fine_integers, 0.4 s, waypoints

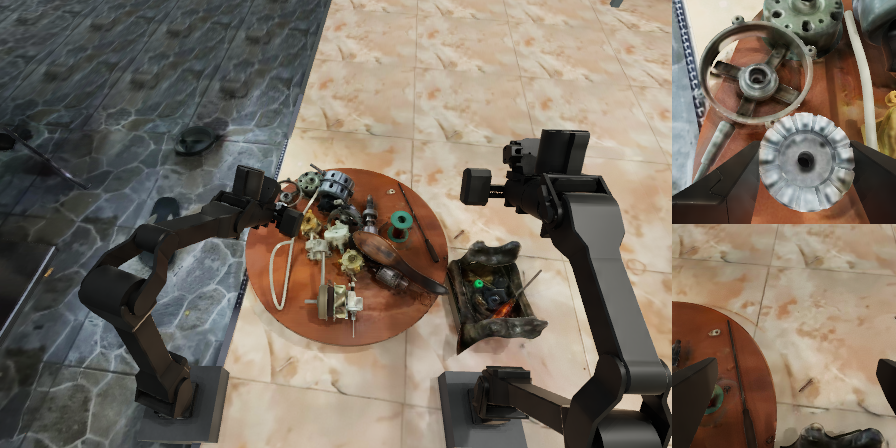R 352 -311 292, 77 1 -63, 0 -100 -2, 85. L 436 148 66, 61 -29 -73, -42 -91 0, 42. Camera -100 -8 823, 55 1 -84, 2 -100 0
35204,-31113,29215,-28271,174,-13388,8524,43602,14780,6611,27159,-6022,10648,4174

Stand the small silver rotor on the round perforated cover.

35196,-31101,29225,-28259,183,-13388,8586,53251,11609,7425,24634,-10619,9689,3790
